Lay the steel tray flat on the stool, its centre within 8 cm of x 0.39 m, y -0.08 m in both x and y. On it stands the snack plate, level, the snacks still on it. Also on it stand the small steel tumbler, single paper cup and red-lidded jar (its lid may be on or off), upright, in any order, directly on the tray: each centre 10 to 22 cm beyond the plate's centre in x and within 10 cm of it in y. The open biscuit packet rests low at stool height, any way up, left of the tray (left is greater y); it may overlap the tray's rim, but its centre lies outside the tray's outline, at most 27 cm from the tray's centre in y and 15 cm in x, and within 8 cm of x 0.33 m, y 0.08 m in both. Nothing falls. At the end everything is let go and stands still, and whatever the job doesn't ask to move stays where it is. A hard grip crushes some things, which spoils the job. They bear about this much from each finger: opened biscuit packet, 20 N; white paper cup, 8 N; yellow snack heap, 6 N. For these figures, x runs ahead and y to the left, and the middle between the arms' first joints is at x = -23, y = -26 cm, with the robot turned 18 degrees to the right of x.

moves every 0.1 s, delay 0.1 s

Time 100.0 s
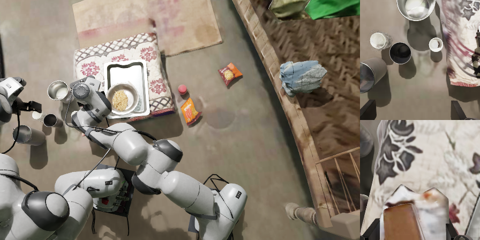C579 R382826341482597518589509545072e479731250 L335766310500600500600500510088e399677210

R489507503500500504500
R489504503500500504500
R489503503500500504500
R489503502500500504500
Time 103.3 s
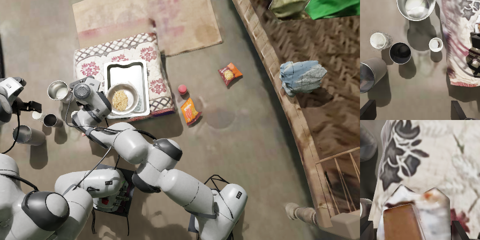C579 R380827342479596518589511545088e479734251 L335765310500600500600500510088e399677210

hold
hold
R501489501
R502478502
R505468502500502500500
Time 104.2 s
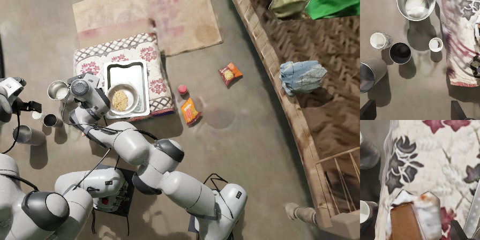C579 R383814344479596520591512539075e481726249 L335765310500600500600500510088e399677210

R543489504499512498500
R545493505500512499500
R547494506500513499500
R534495504501510500500
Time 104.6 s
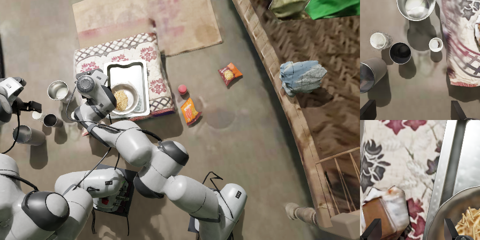C579 R397811347485597520596509527073e484717247 L335765310500600500600500510088e399677210

R533495504501510500500
R534495505502511500500
R539496507502512500500
R530497506503509501500
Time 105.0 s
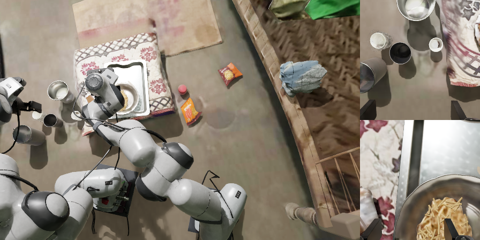C579 R409810348489597521599508515073e487710245 L335765310500600500600500510088e399677210

R531497507503509501500
R533496507503510500500
R538496509502512500500
R528496508502509500500
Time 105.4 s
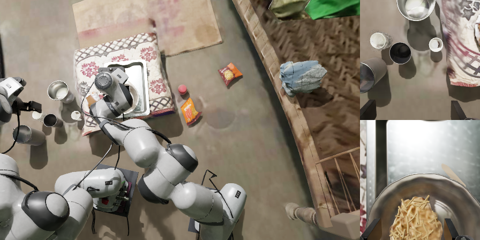C579 R421810350492597521600507504073e490706244 L335765310500600500600500510088e399677210

R529496509503509500500
R530496510503510500500
R536497511503512500500
R527497509503509500500
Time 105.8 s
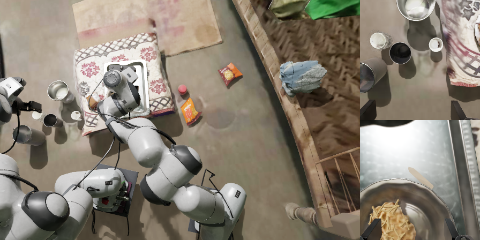C579 R433810352496598521599506492073e493702243 L335765310500600500600500510088e399677210

R528497510503509500500
R530497511503509500500
R535497513503511500500
R526497511504508500500
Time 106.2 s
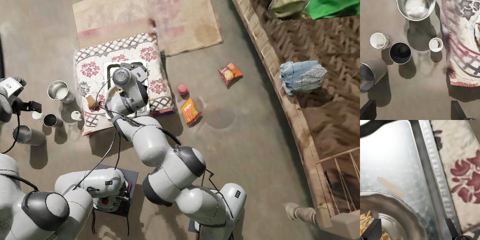C579 R444810354500598521598505480073e495700243 L335765310500600500600500510088e399677210

R527497512504508500500
R529498512503509500500
R534499514503511500500
R525498513503508500500
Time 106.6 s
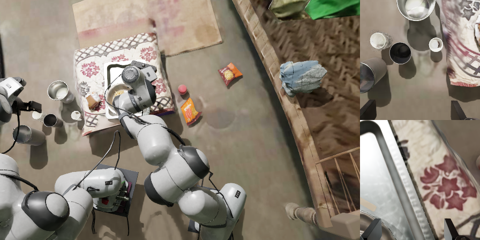C579 R456811356503598520595503469073e497698243 L335765310500600500600500510088e399677210

R526499514503508500500
R528501515503509500500
R534503517503511500500
R525502516503508500500
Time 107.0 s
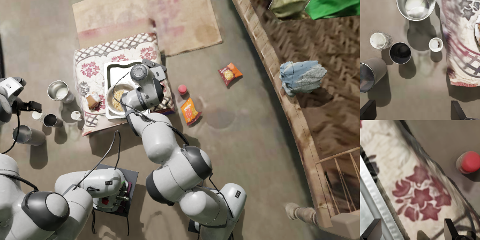C579 R467813358507598519591502458073e499697243 L335765310500600500600500510088e399677210

R525504516503508500500
R526507517504509501500
R530510518503511500500
R522508517503508500500
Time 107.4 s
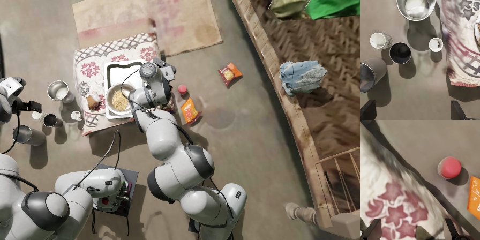C579 R479815359510598517586501448073e500697245 L335765310500600500600500510088e399677210

R523513519503508500500
R523518521504509500500
R528524523504511499500
R520521523504508499500
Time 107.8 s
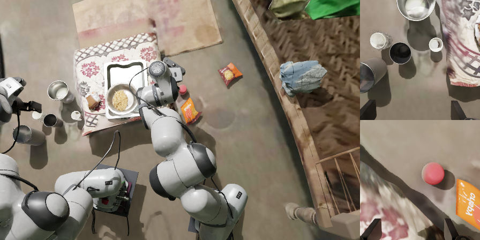C579 R488819360511598515579500439073e501698247 L335765310500600500600500510088e399677210

R518527523504509499500
R516532523504510499500
R518537524503511499500
R512531523503508498500
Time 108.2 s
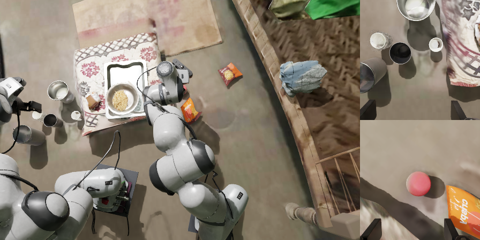C579 R497826361513598512571499430073e501702250 L335765310500600500600500510088e399677210

R507532524503507498500
R500531525504506499500
R496531525504506499500
R495530524504505500500
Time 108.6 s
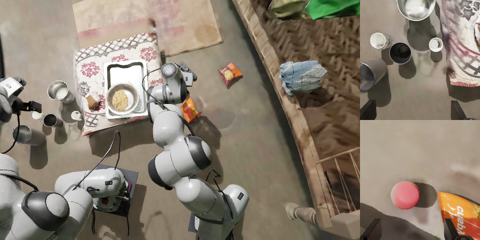C579 R502834361516598510564498423073e499706254 L335765310500600500600500510088e399677210

R493523524504503500500
R492520523504502500500
R491518523504501500500
R490517522503501500500
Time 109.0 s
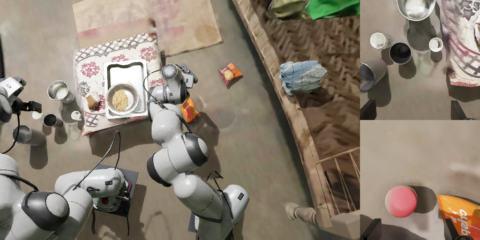C579 R503839362517598509560497420073e497710256 L335765310500600500600500510088e399677210

R490517522503500500500
R490517521503500501500
R490518520503500501500
R490517520503500501500
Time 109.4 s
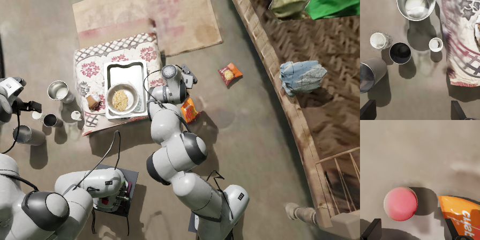C579 R503842362518598509558497419073e496712257 L335765310500600500600500510088e399677210

R490514520503500500500
R489512521504499500500
R489510520504498501500
R489508520504498501500
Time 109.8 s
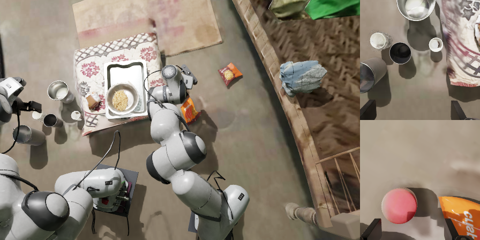C579 R503844362518598509557497418073e496714258 L335765310500600500600500510088e399677210

R489508519503498501500
R489507519503498501500
R491507517503498500500
R494505514
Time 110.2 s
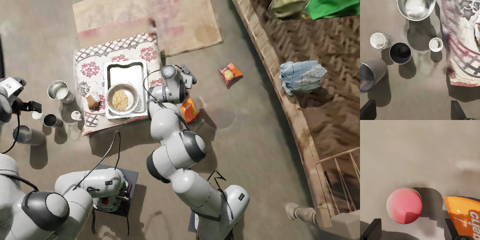C579 R502845365517598510558499418073e496715259 L335765310500600500600500510088e399677210

R496502509
R498500504
R499498501
R500497499
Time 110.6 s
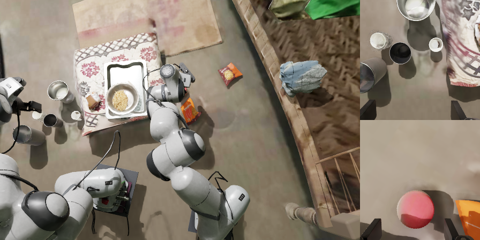C579 R500847368517598512559500419073e496718260 L335765310500600500600500510088e399677210

R501497498
R501498497
R502498497
R501498497
R501498497
R501498497
R501498497
R501498497
R503506498
R505514500
R506522501
R506528503
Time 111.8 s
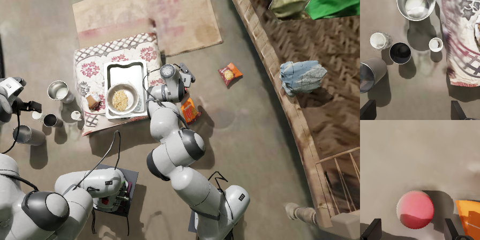C579 R501848367517598511558499419073e496718261 L335765310500600500600500510088e399677210

R506529506
R504529507
R502526509
R500525510
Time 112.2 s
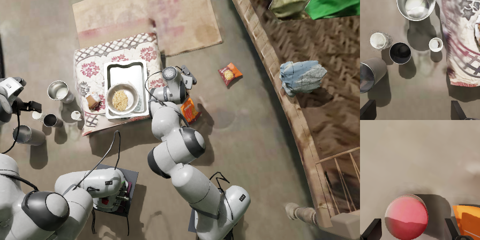C579 R504854366518598511558498418073e496721263 L335765310500600500600500510088e399677210

R499524511
R499524512
R498519511
R497515510
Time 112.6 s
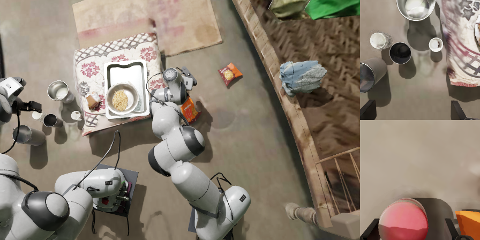C579 R504858367519598511558498419073e496724264 L335765310500600500600500510088e399677210

R496511509
R496509509
R496508508
R497508507
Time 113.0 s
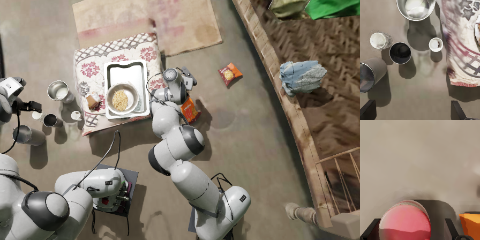C579 R504860368518598511557499418073e496726265 L335765310500600500600500510088e399677210

R499507505500499501460
R500504503500499501460
R500501502500499500460
R500499500500499500460
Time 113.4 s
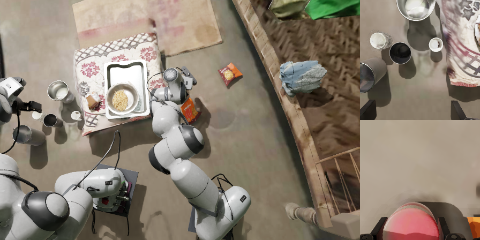C579 R504862369517598512558500419054e496728266 L335765310500600500600500510088e399677210

R500499499500499500460
R500499498500500500460
R500498498500500500460
R500498498
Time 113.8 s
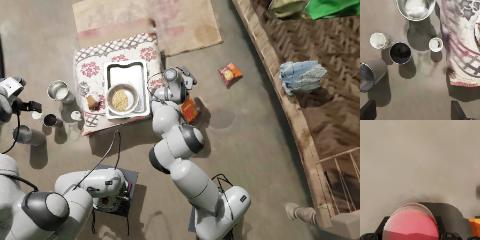C579 R504862370517598512559500419053e496727266 L335765310500600500600500510088e399677210

R500498498
R500498498
R500498498
R500489498
R500480498
R500466498
R501454497
R502444493
R503439488497500499490
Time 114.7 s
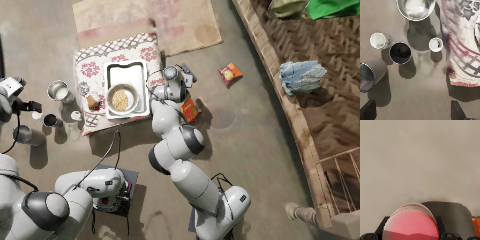C579 R503853373516597515559503419053e496724264 L335765310500600500600500510088e399677210

R504453485496500499490
R505470483496500499490
R506485483496500498490
R508494484496500497490
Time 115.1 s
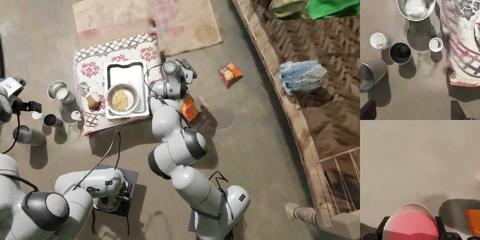C579 R502842372514598515558504419053e497717261 L335765310500600500600500510088e399677210

R507497486496500497490
R506496489496500497490
R504494491497500498490
R503493495
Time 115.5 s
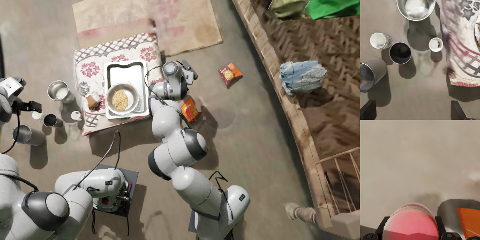C579 R503843370517598512559500420053e497716260 L335765310500600500600500510088e399677210

R501494497
R500497498
hold
hold
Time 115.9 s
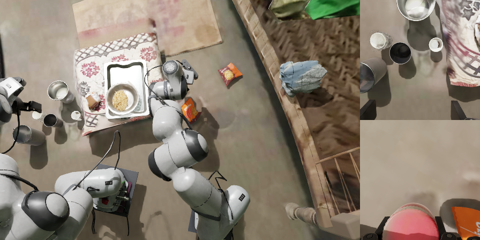C579 R504841369517598512559499419053e498715260 L335765310500600500600500510088e399677210

R500502501
R500502502
R500502502
R500501502
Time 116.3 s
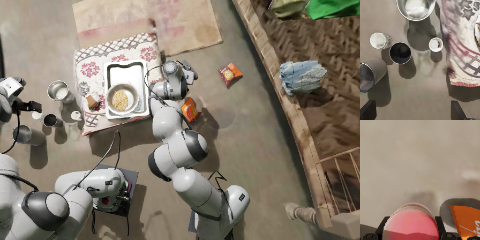C579 R504841369517598511558499419053e498714259 L335765310500600500600500510088e399677210

R500501502
R500501502
R500501502
R497488503501497500490
R495474503501495500490
R481455504501491500490
R469440503500488500490
R453437501499485501490
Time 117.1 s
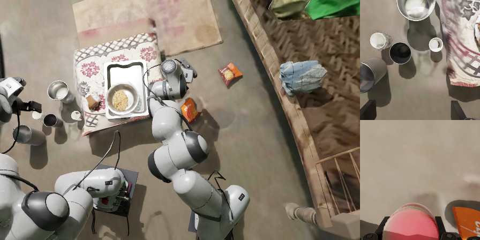C579 R501833370518597514563500422053e498711257 L335765310500600500600500510088e399677210

R443439501498484501490
R444453501498485501490
R449465502498487500490
R454475504499488500490
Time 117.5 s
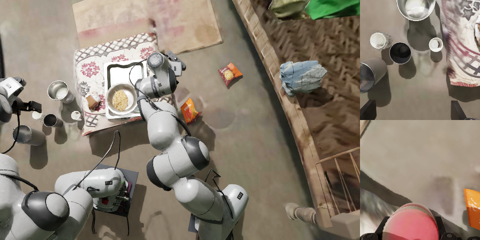C579 R484817370514598516572500431053e497706252 L335765310500600500600500510088e399677210

R468485504499490500490
R467487505499490500490
R463488506498490500490
R456486507499489500490
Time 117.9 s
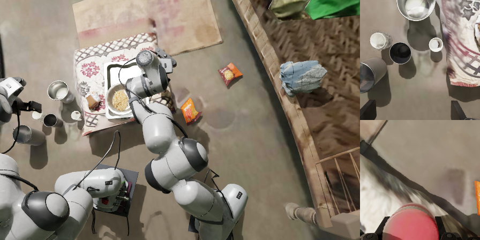C579 R474811370513598517577501436053e496706251 L335765310500600500600500510088e399677210

R463490507499491499490
R461492508499490499490
R459494509499490499490
R453494510499489499490
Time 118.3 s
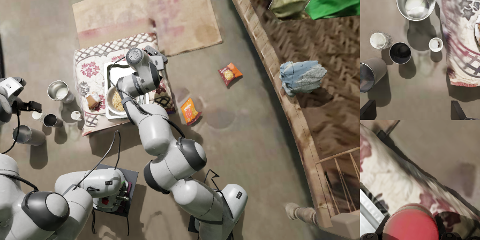C579 R463806371511598517581501442053e495707251 L335765310500600500600500510088e399677210

R461497510500490499490
R459499511500490499490
R457501511499489498490
R454501511499489499490
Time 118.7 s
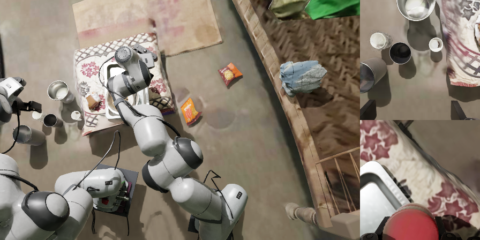C579 R452804371510598518585501447053e492711252 L335765310500600500600500510088e399677210

R453510512499488499490
R455519512500488499490
R468530511499490499490
R480537510499492499490
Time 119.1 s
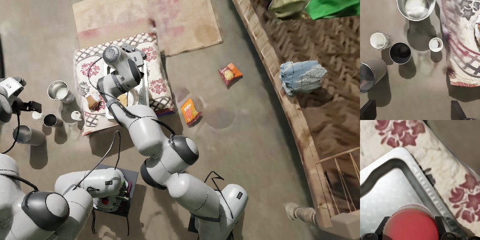C579 R440805372509598519589500454053e490718255 L335765310500600500600500510088e399677210

R489539509499494499490
R493535508499495500490
R492527508500496501490
R490522508501496502490
